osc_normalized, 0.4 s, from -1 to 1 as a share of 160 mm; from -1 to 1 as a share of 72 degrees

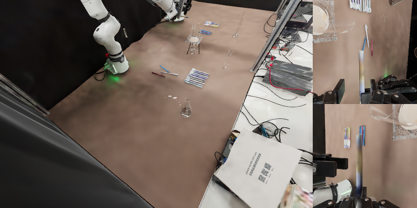R 272 -12 311, -3 77 -64, 4 -64 -77, 10. L 312 34 328, 2 -75 -66, 1 -66 75, 44. Camera 886 -1148 840, -38 45 -81, 82 56 -8

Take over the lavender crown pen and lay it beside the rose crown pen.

[0.000, -0.001, -0.002, -0.001, -0.003, 0.001, 0.99, 0.001, -0.096, -0.085, 0.002, -0.001, -0.001, 0.00]
